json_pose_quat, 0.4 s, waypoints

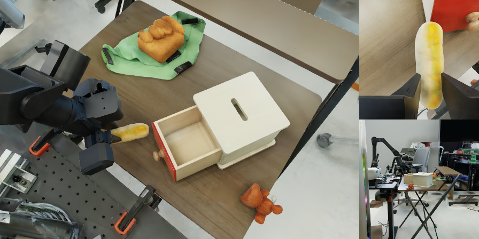R 331 16 75, 38 -27 -89, -57 -82 0, 19. Camera 243 -241 610, 34 29 -90, 65 -76 0
{"arm": {"position": [0.331, 0.016, 0.075], "rotation": [0.073, 0.927, -0.290, 0.227], "gripper": 0.019}}

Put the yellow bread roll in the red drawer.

{"arm": {"position": [0.345, 0.000, 0.199], "rotation": [0.041, 0.901, -0.394, 0.175], "gripper": 0.013}}
